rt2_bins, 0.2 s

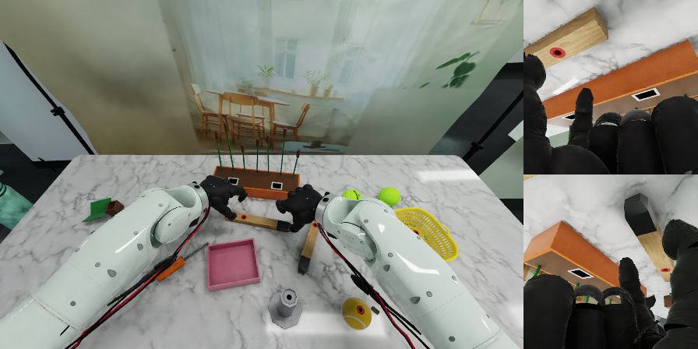R 496 -90 66, -9 38 -92, -93 -36 -6, 43, tips -5 -116 202, -3 -170 193, -10 -130 105, 7 -131 92, 23 -123 99. L 535 73 65, -7 -34 -94, 98 -21 0, 48, tips -37 115 208, -39 179 193, -21 130 100, -12 126 85, 11 123 92. Camera 170 -11 611, 68 0 -74, 0 -100 0

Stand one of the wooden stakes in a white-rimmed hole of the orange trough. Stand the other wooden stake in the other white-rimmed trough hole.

0 124 120 131 123 124 156 126 128 128 128 128 128 128 128 128 128 128 128 128 128 128 128 128 128 128 127 129 128 127 128 128 128 128 128 128 128 128 128 128 128 128 128 128 128
